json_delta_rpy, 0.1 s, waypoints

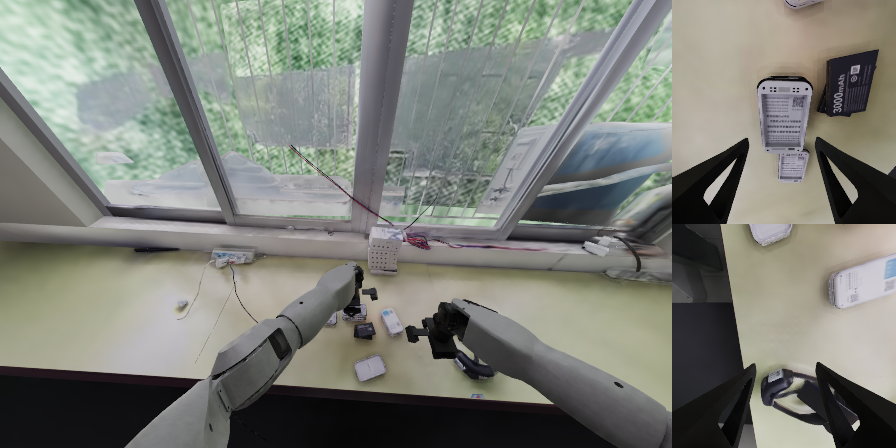R 449 -262 130, 0 0 -100, 100 0 0, 71. L 629 3 63, -2 -1 -100, -100 0 2, 79. Base. Camera 156 59 905, 77 1 -64, 0 -100 0

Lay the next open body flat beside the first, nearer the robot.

{"right": {"position": {"x": -0.3, "y": 0.6, "z": -0.5}, "rotation": {"roll": 0.0, "pitch": -0.5, "yaw": -0.3}}, "left": {"position": {"x": 1.2, "y": -5.8, "z": 0.4}, "rotation": {"roll": 0.0, "pitch": 0.0, "yaw": -0.2}}}
